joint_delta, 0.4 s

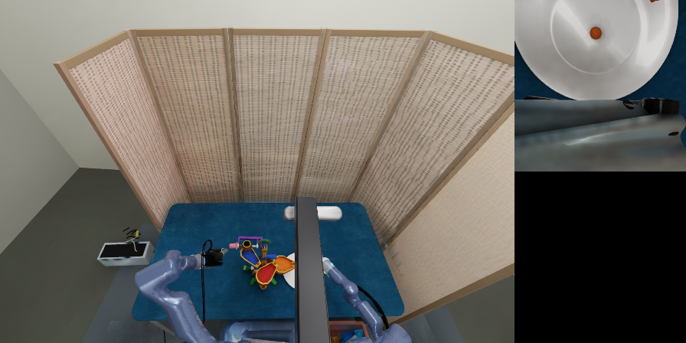R joints 13 -104 64 -78 138 6 51, 490 -194 76, 10 -5 -99, 65 76 2, 30, tips -34 81 131, -32 134 132, -28 83 92, -42 84 79, -72 97 93. L joints -87 -42 37 -101 117 34 -185, 406 249 277, 48 -86 15, 44 9 -90, 29, tips 17 82 123, 15 133 126, 15 85 84, 29 85 71, 58 99 87. Camera -56 73 1302, 70 4 -72, 5 -100 0

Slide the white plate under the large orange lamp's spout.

R522580375366629297616496i500499500 L500500500500500500500505t500500500i500500500l500500500
